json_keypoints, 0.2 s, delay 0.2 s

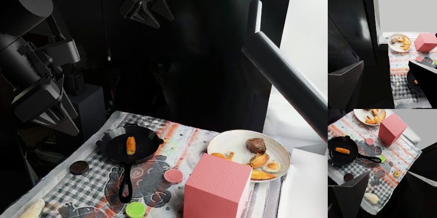R 373 -173 226, 49 21 -84, 65 -74 19, 71. L 345 252 289, 76 -1 -65, 0 -100 1, 86. Camera 684 -488 495, -36 78 -51, 91 41 0
{"right": {"points": [314.5, -198.8, 327.8, 343.8, -139.4, 217.9, 402.9, -206.6, 235.1]}, "left": {"points": [253.7, 252.3, 366.2, 345.2, 198.6, 289.1, 345.3, 304.5, 288.2]}}

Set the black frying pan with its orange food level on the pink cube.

{"right": {"points": [365.9, -156.1, 284.1, 352.5, -108.3, 167.8, 428.6, -129.5, 177.6]}}
